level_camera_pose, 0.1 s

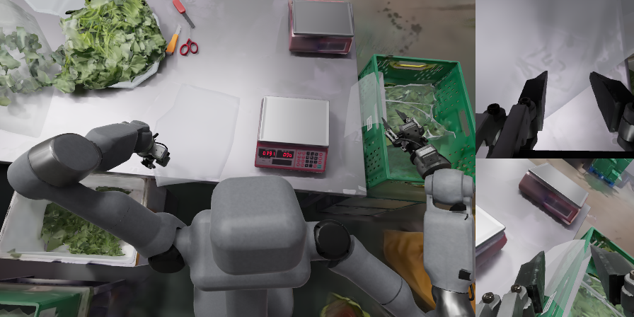R 521 767 422, -11 39 91, 75 -57 34, 44. L -335 1055 348, -6 100 3, -42 0 -91, 39. Camera 1075, 1 94 33, 100 -1 0
R630692355489539591575443534044 L416764337494600503458500409039

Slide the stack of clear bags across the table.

R630692355489539591575443534045 L410765338495600503454500411040
